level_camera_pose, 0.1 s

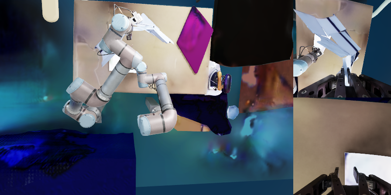R 109 1669 10, 0 100 0, -100 0 -1, 43. L 31 1219 236, 19 98 8, -8 -7 99, 9. Camera 1956, 11 98 -15, 99 -11 0
R527917252500600500400500499043 L508805309519598508492493599009

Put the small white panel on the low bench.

R527918252500600500400500498043 L508805309519598508492493599000
